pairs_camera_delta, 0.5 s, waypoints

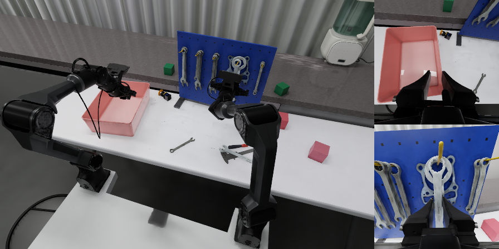R 202 -195 924, 40 -64 65, 91 30 -27, 18. L -263 -123 908, 18 18 97, 95 22 -22, 26. Camera 765, 0 -70 -72

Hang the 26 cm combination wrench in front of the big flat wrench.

R: position x=+2 y=-1 z=-3 rotation rx=+0.0 ry=+0.0 rz=+0.5 grip=-18 | L: position x=+0 y=+0 z=+0 grip=+1
